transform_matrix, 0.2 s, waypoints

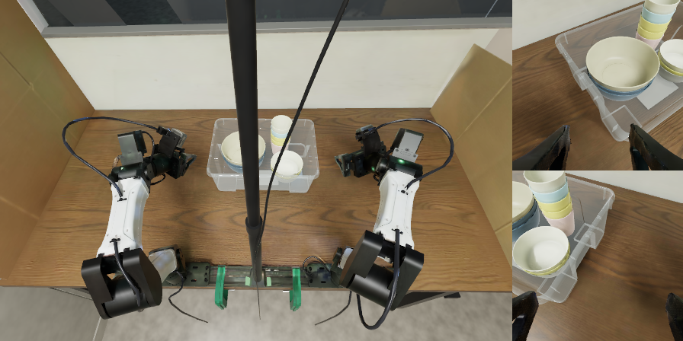R 310 -284 237, 74 34 -58, 41 -91 -2, 93. L 307 220 240, 71 -47 -52, -55 -83 1, 45. Camera -190 -15 882, 56 3 -83, 2 -100 -2
right matrix: 0.537 0.414 0.735 0.310 0.230 -0.910 0.344 -0.284 0.812 -0.016 -0.584 0.237; gripper: 0.093
left matrix: 0.439 -0.551 0.710 0.307 -0.284 -0.834 -0.473 0.220 0.853 0.006 -0.522 0.240; gripper: 0.045

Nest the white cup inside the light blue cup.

right matrix: 0.440 0.561 0.701 0.297 0.288 -0.828 0.481 -0.273 0.850 -0.010 -0.526 0.237
left matrix: 0.439 -0.552 0.708 0.307 -0.283 -0.834 -0.474 0.220 0.852 0.008 -0.523 0.239
